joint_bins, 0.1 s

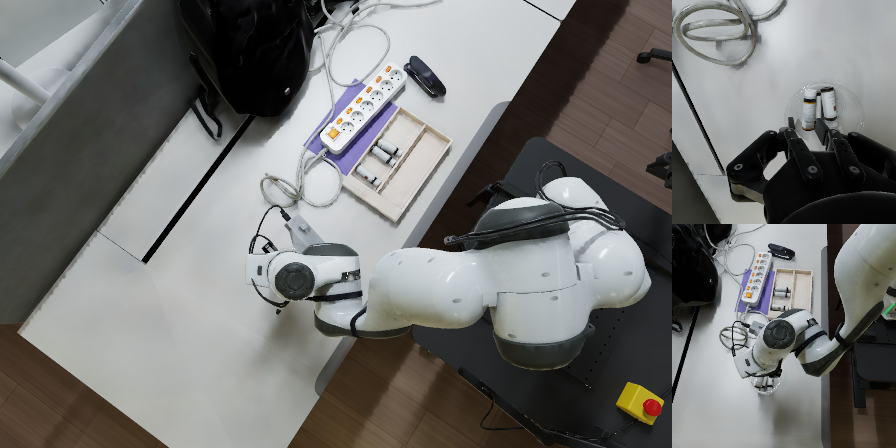R joints 64 31 -25 -124 4 163 -37, 492 350 104, 25 -4 -97, -94 24 -25, 36. Camera 329 346 1231, 9 -14 -99, -83 -56 0

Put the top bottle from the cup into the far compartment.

125 133 131 132 130 127 127 103
